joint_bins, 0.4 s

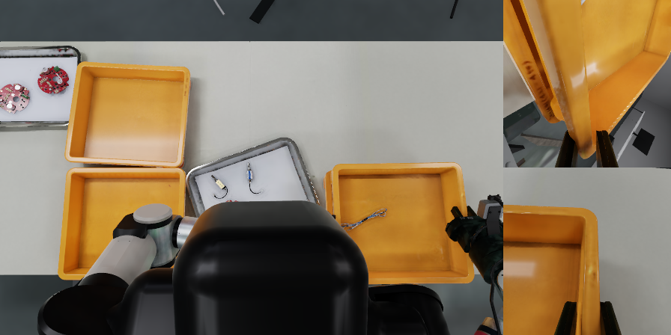R joints 21 -26 -47 -99 -85 53 -149, 180 -552 135, 71 -2 -71, 1 -100 4, 18. L joints -53 9 -75 -104 40 56 2, 41 -230 139, -27 -68 -68, 2 -71 71, 14. Camera 163 -9 998, 15 0 -99, -1 -100 0

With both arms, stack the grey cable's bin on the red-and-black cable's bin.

128 128 128 128 128 128 127 0 128 128 128 128 128 128 128 0
